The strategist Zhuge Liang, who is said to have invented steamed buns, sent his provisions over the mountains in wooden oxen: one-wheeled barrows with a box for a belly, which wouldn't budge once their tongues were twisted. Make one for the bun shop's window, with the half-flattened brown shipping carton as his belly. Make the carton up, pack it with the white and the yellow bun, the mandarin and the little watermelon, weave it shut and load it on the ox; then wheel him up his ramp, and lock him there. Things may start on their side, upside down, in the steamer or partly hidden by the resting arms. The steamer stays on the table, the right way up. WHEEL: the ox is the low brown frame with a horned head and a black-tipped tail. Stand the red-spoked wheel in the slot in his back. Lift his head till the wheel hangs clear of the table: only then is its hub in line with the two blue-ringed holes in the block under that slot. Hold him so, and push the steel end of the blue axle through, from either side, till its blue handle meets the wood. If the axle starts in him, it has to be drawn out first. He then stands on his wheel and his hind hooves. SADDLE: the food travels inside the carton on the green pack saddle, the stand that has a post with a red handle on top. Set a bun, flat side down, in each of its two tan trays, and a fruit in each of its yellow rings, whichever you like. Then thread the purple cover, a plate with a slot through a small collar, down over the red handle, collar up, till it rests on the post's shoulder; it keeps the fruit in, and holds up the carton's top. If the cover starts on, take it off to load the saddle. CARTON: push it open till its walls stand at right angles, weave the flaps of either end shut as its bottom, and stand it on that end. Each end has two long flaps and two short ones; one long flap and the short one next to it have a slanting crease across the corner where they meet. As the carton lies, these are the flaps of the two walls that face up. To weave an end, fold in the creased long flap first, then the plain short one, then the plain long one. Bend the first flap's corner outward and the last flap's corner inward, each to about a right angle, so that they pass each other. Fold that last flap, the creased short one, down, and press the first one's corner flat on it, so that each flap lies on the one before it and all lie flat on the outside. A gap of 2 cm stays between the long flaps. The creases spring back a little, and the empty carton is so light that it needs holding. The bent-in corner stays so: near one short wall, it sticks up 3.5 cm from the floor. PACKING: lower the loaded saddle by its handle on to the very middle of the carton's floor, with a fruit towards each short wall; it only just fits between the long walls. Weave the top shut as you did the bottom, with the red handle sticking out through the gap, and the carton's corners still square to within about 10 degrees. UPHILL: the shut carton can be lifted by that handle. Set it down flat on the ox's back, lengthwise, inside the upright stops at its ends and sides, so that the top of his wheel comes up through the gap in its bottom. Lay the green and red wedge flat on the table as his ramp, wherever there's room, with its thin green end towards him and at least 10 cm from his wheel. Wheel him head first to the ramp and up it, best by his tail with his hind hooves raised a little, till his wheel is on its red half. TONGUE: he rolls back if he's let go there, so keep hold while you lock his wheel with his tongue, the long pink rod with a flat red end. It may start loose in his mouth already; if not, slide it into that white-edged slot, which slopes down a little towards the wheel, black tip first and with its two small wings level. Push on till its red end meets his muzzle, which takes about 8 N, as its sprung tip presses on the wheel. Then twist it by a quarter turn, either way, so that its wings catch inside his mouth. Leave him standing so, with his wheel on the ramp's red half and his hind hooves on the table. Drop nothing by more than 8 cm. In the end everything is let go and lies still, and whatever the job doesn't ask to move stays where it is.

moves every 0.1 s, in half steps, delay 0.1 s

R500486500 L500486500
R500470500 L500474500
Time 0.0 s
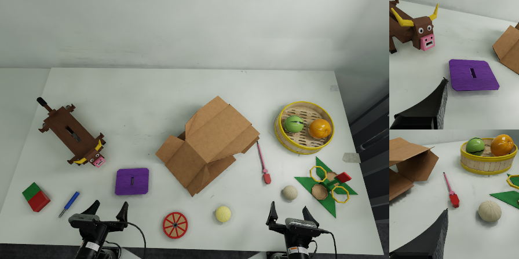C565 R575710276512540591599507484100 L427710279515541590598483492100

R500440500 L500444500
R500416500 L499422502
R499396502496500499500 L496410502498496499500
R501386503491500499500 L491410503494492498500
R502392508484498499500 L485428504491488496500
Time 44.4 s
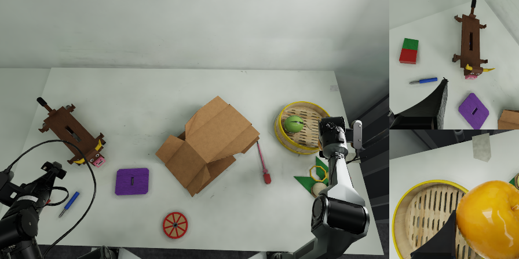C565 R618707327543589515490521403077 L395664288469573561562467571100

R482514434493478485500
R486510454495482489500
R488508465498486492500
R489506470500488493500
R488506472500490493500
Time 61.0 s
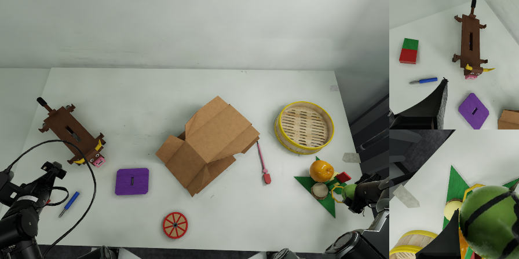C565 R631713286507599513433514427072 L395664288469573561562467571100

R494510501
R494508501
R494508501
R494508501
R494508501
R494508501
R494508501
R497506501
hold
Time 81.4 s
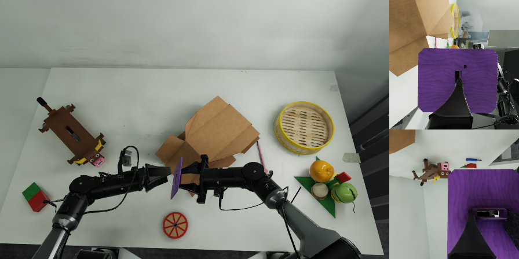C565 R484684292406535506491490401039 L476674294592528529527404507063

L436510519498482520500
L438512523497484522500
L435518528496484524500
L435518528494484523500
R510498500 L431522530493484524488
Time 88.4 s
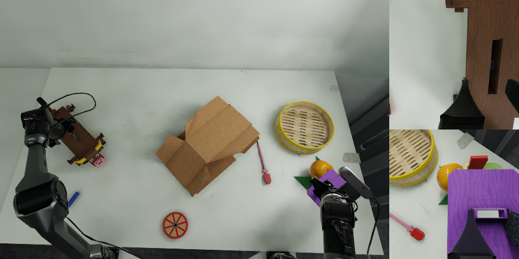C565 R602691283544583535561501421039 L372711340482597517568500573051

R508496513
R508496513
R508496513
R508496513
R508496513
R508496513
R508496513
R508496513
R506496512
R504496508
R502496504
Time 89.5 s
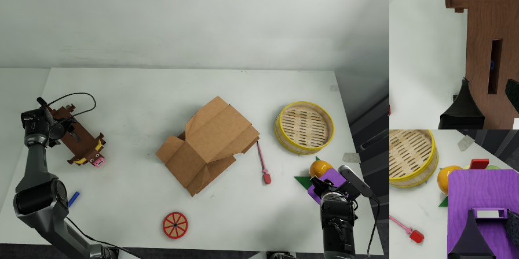C565 R603691284545582536562500422039 L372711340482597517568500573051

R502496504
R502496504
R501496503
R501496503
R501496503
R501496503
R501496503
R501496503
R501496503
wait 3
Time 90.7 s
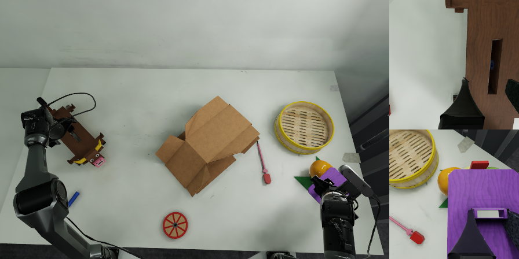C565 R603691284545581536562500421039 L372711340482597517568500573051

hold
R510502507 L499508502
R518502513 L498516503
R533504523497500501490 L494528505
R542504531 L493536503
R549506539 L494542501
R554506542 L494544501
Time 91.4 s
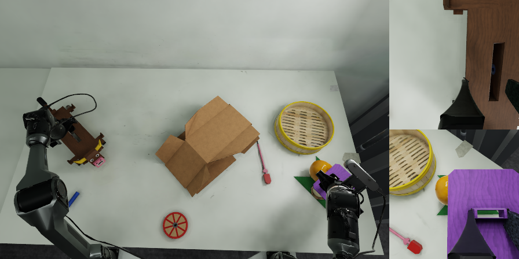C565 R610692289546582533561498421039 L371716342482597518568499573051

R552504541 L493542503
R550504540501498503490 L492540502
R540504533 L493536500
R532502524 L496534499
R517502514 L498524496
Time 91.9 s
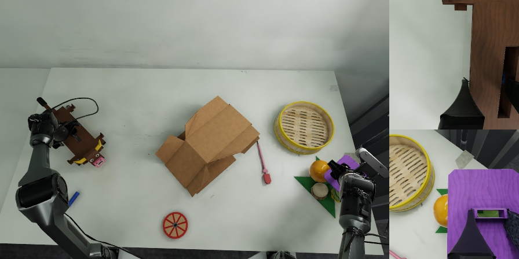C565 R620693297545583533561498421039 L369723343482597518568499573051

R507500507 L501514496
L501508496
L501506496
R500504500 L501504496497498501460
R500510500 L501504496497498501460
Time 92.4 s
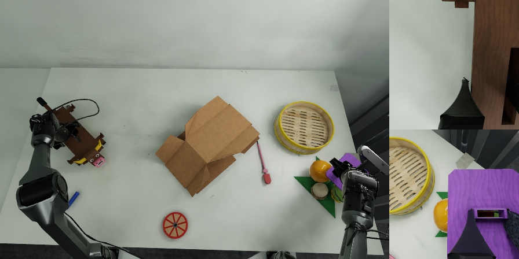C565 R621693298545583533561499421039 L369724343482597518568500573041

R500516500 L502504497498500499460
R498522499 L503504495498500499460
R496528495 L501504496497500501460
R497530493 L502504497
R499538494 L502504494
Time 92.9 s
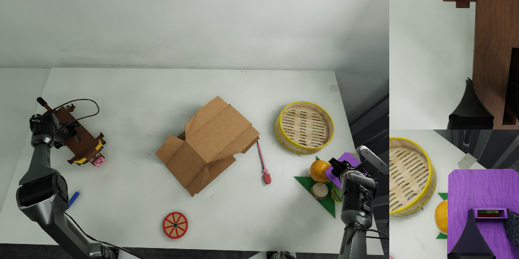C565 R621696299544583535562500422039 L369724343482597518568499573041

R500544493 L502504494
R497544491 L501504496
R495554487492502504490 L503504495
R493562483490502508490 L502504494
R489568480489502509490 L501504496
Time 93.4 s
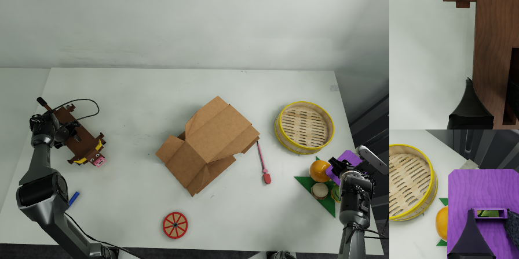C565 R623695301548579539563500422039 L369724343482597518568499573041

R488572479488502511490 L501504496
R487568476488504511490 L502504497
R485574475486504513490 L503504495
R485580475485506514490 L502504494
R485584475485506514490 L501504496
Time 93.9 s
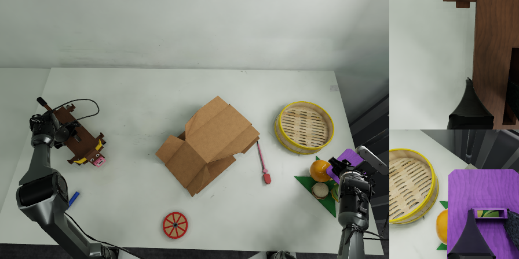C565 R624695301549576542564501423039 L369724343482597518568499573041

R484584474483506515490 L501504496
R483584471481504516490 L502504494
R480584469481504516490 L501504496
R480584469479504517490 L502504497
R480584469479506517490 L502504497
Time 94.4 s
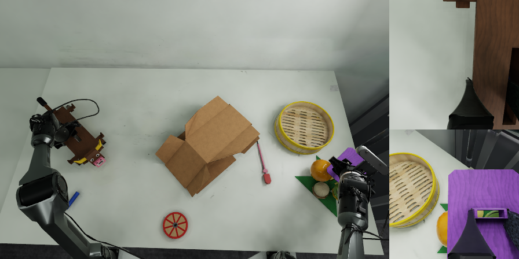C565 R624695302551574544564502423039 L369724343482597518568499573041

R478584468480506518490 L502504494
R478584468480506518490 L502504494
R478584468479504517490 L503504495
R478584468479504517490 L502504497
R478584468479504517490 L501504496
R478584468477504518490 L501504496
R478584468477506518490 L503504495
R478584468479504517490 L501504496
R478584468479506520490 L503504495
R478584468479506520490 L503504495
R478584468479506517490 L502504497
R500500500500500500490 L500500500500500500490
hold
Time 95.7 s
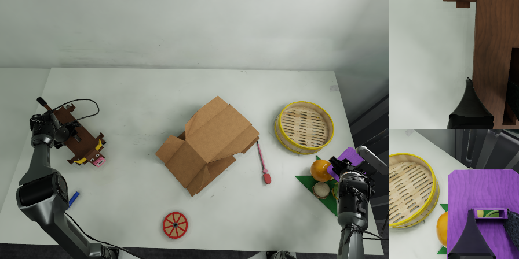C565 R624695302551574544564502423039 L369724343482597518568499573041

R498514496
R496520495
R496520495495500504490
R496520495495500504490
R496520495495500504490
R495520497495500504490
R496520495495500504490
R496518495
R496518495
R496518495
R495518497
R496510495 L500486500
R496500495 L501472498
R494496491493502507490 L505460493499498502490
R491492484492502509490 L508450491
R489494478489502512490 L523452484500490500490
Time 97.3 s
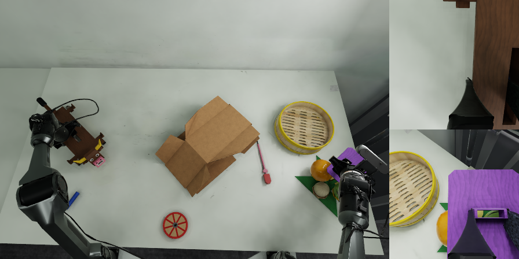C565 R624695302549577541564501423039 L369723342482597515568501574041

R487498474486502513490 L536456479503484499490
R487500474486504513490 L557462471506476502490
R489500478490504510490 L572466467508472503490
R493498483493502507490 L577468466509470504490
R496498488 L576470468510468502490
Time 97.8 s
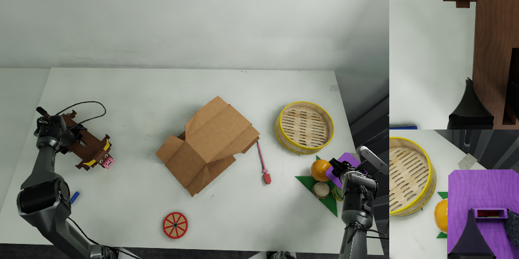C565 R622696298544583535563500422039 L380722333481598508554504584041

R498496492 L551470482512478504490
R497498493 L545470485512480504490
R497498493 L544470486512482504490
R497498493 L534470490512482504490
R497498493 L531476494512486504490
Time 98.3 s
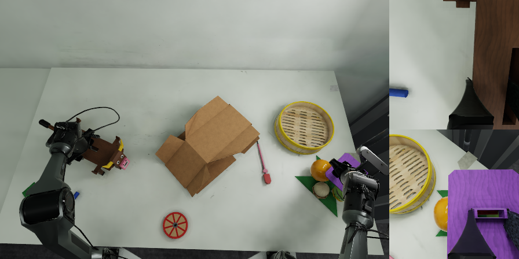C565 R622696298543583535563500422039 L391722327479598505540504591041

R497498493 L524482497512490504490
R499498494 L515482503512494504490
R499498494 L507488507510498502490
R499498494 L503494509508500503490
R499498497 L502496508508500503490
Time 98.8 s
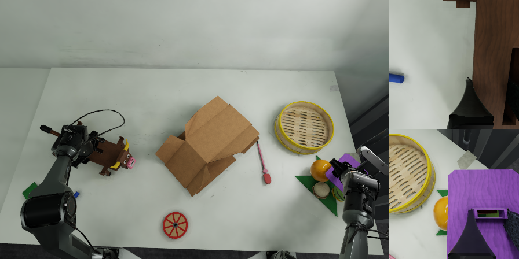C565 R622695298543584534563500422039 L394723326478597506535503594041

L503498507508502503490
L503502507506502502490
L502504504
L503506502
L503506502
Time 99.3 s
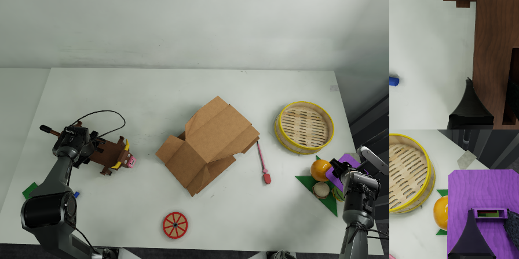C565 R622695298543584534562500422039 L394724326477597508534500594041

L504504501
L503504499
L503504499499504502514
L503504499499504502510
L503504499500502500508
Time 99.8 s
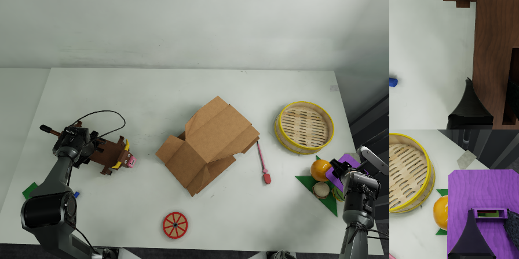C565 R622695297543584533562499422039 L393724327477597509535500594051

L505504496
L506504495
L506504495
L506504495
L506506495
L505504496
L504502498
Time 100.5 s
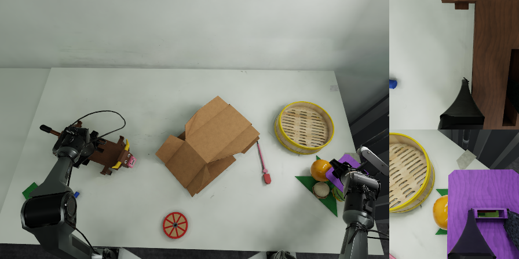C565 R622695297543584533562499422039 L393724327476597509535500594051

L506502499
L504502498
L504502498
L504502498
L504502498
L504502498
L504502498
L503500499
L503500499
hold
R500496500 L503486499
R500492500 L503472499
R502496501 L501452498
R502500504500498500490 L500432500
R503500502 L501440491501492498500
R503500502 L498456482502486497500
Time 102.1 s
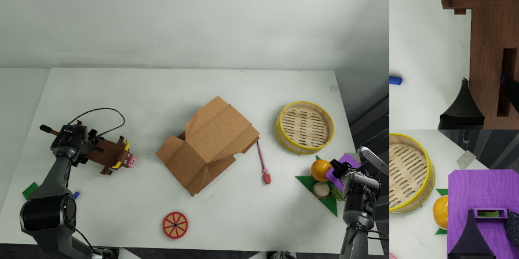C565 R622695297542584534563499422039 L394718327476597509535500594051

R502498504 L497472466502474494500
R502498504 L494482457504466491500
R502498504 L489488442504456488490
R502498504 L488492433502452487490
R502498504 L488492433503450485494
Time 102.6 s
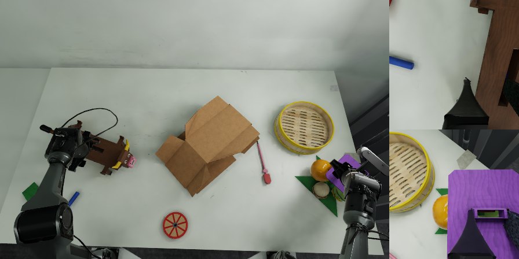C565 R622695297542584534563499422039 L393715319480598507515496599042

R502498504 L489494432503448485500
R502498504 L488496433503448485500
R502500504 L488498436503448485500
L487500438503448485500
L487502442503448485500
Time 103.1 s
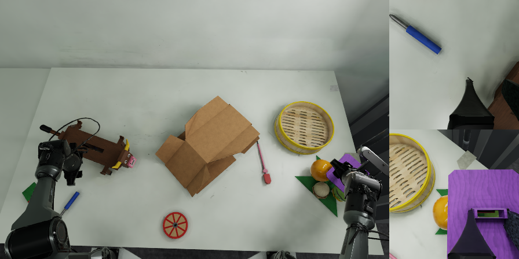C565 R622695297543584534563499422039 L390715307487599504480493598041

L486506446503448485500
L484508450505448486500
L483512454505450486500
L482514456505450486500
L480516462506450487500
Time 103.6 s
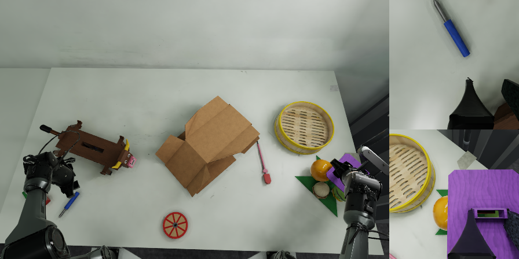C565 R622695298542584534563499422039 L387718296495600502448496585041

L481518465506450487500
L488510479506464492500
L488508482506468492500
L488508482506468492500
L486510481506468492500
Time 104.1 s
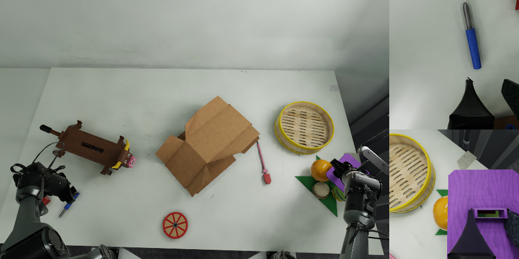C565 R622695298542584534563499422039 L384722290501600503427498569041

L490506486503478495500
L492504490505482496500
L492504490503482495500
L491506489503478495500
L492504490503480495500
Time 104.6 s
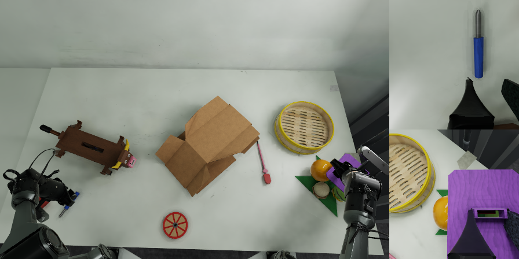C565 R622695298542584534563499422039 L382723288503600505419500559041

L494506488502480497500
L494506488503482495500
L496504492502486497500
L498500496502492497500
hold
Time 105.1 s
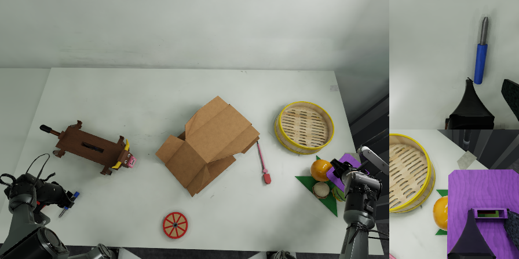C565 R622695298542584534563499422039 L381725286505600507414500551041

hold
hold
hold
hold
hold
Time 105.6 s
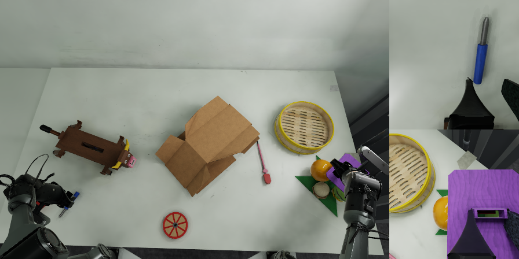C565 R622695298542584534563499422039 L381725286505600507413501550041

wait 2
R502498501503500499490
hold
R503498502504498498490
R503498502504496498490
hold
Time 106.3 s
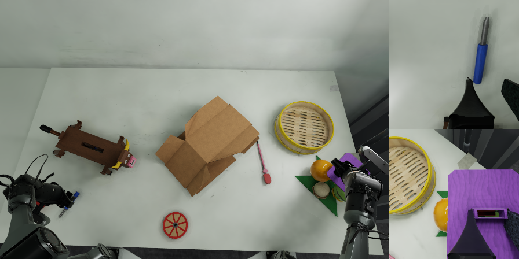C565 R623694299543583536563501423039 L381725286505600508413501550041

hold
R496508495
R496512495
R496514495
R498514496
